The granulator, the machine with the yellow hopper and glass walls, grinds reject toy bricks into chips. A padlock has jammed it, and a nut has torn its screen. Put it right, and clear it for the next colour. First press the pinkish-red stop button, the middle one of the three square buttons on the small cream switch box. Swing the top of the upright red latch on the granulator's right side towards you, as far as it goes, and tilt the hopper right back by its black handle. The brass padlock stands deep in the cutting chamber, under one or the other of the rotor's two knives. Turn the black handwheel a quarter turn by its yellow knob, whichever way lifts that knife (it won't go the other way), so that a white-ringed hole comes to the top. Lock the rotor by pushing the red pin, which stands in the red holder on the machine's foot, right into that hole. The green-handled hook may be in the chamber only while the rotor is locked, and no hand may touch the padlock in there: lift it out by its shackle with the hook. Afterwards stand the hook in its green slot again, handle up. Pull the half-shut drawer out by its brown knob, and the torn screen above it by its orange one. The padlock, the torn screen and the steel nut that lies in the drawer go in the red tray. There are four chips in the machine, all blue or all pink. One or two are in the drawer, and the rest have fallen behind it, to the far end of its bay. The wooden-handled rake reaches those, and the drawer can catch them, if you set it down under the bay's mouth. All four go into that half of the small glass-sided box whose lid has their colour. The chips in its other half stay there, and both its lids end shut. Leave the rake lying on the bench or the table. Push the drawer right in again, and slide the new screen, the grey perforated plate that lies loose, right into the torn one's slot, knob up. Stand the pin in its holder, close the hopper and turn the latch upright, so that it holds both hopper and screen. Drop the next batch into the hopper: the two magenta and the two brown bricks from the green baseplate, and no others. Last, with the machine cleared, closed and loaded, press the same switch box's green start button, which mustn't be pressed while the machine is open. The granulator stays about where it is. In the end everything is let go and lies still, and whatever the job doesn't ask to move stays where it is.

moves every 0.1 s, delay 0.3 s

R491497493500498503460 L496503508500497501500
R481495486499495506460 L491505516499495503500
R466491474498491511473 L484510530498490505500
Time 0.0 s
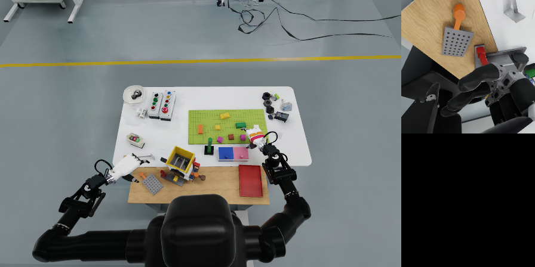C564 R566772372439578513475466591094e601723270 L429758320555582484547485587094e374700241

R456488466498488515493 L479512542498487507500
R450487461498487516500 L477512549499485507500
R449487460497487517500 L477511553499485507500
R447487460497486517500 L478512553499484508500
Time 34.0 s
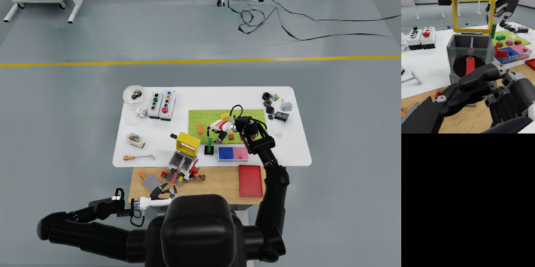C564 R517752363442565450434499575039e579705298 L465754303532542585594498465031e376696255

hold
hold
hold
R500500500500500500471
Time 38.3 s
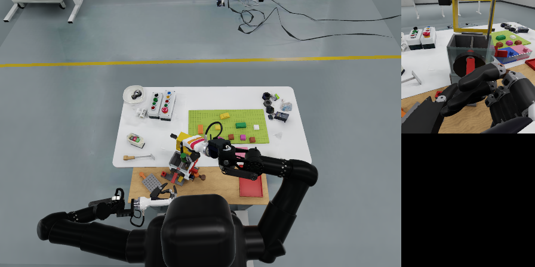C564 R484709322433564462451499587021e581662291 L465754303532542585594498465031e376696255

R500509500
R500520500
R501530498501500499490
R501533497e496498501
R500529497e494493499
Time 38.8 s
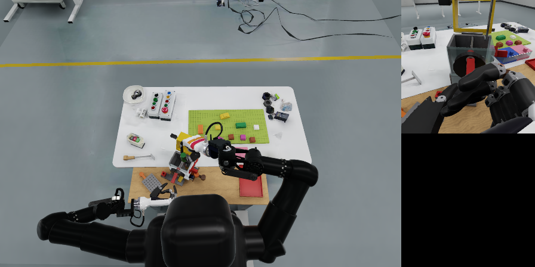C564 R484710323432564463451498587021e581661291 L465754303532542585594498465031e376696255

R501522499
R500517500
R501517500
R502511504e495492498
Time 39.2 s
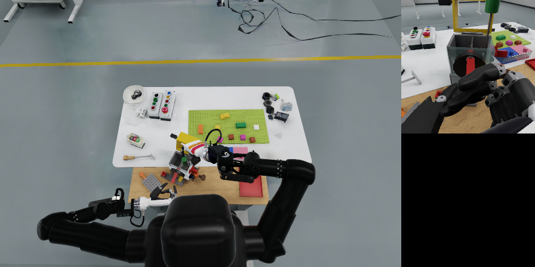C564 R485722322432564464452498587021e580662292 L465754303532542585594498465031e376696255

R503505508e494487496
R503497512
R502496509
R501493504
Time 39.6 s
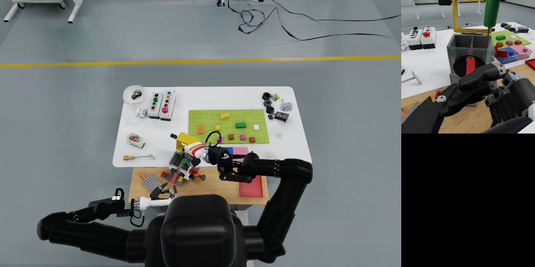C564 R485727323432564463451498587021e579662293 L465754303532542585594498465031e376696255

R501490502
R500481501e498483490
R501474501e498479487
R500468502
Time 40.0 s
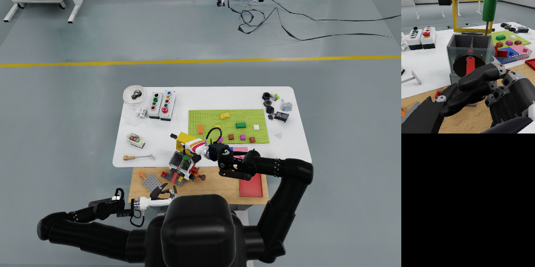C564 R486725326433564464451498587021e578659291 L465754303532542585594498465031e376696255

R500468502
R500467501
R500467501
R500471502
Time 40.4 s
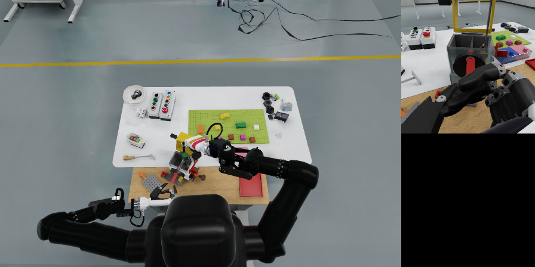C564 R486715326433564463451499587021e578653288 L465754303532542585594498465031e376696255

R500475502e497485487
R500486501e497488490
R500494501
hold
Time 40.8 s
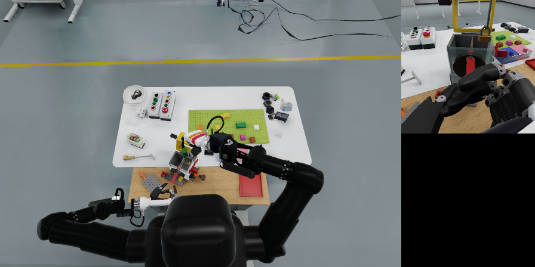C564 R486703326433564463451499587021e578649284 L465754303532542585594498465031e376696255

hold
hold
hold
hold
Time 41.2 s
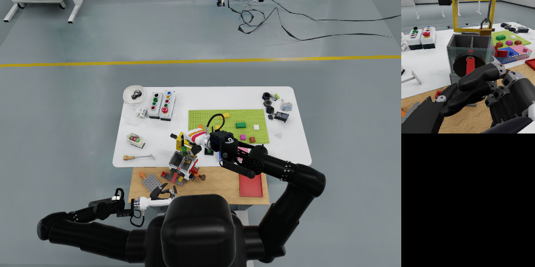C564 R486701326433564464451498587021e578647282 L465754303532542585594498465031e376696255

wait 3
R512496498500498500490
R523492496
R539492494499498501490
R548494490498497501490
R553506491
R552516492
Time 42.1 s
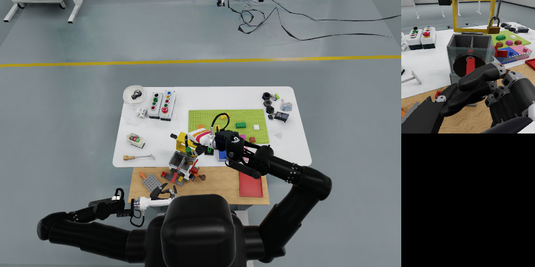C564 R492699325434564461449499586021e583648279 L465754303532542585594498465031e376696255

R549526494
R547530498499502500490
R545534501498504500490
R543535503499504501490
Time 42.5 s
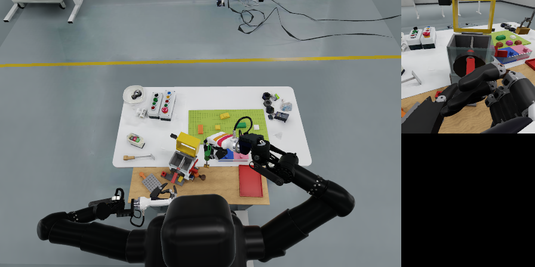C564 R512702321435564459446499584021e598654269 L465754303532542585594498465032e376696255

R542536505500504501490
R542537507500504500490
R541537509499504500490
R541537511499504500490
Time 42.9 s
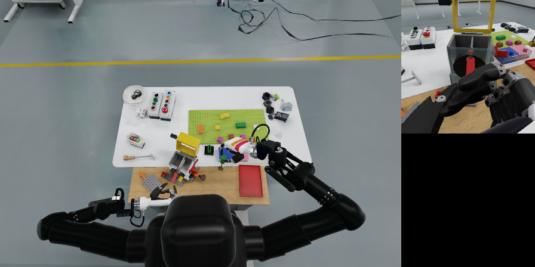C564 R530715322433564462449499586021e608662261 L465754303532542585594498465032e376696255

R542537512500505500490
R542537513500505500490
R540536513500504500490
R538535513500504500490
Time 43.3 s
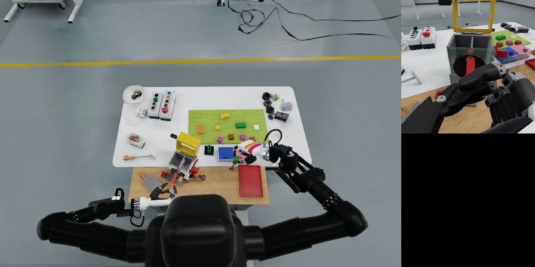C564 R546729326432564465453498588021e611666257 L465754303532542585594498465032e376696255

R529527510500503500490
R521520507e502510505
R510511503e502507502
R504506499
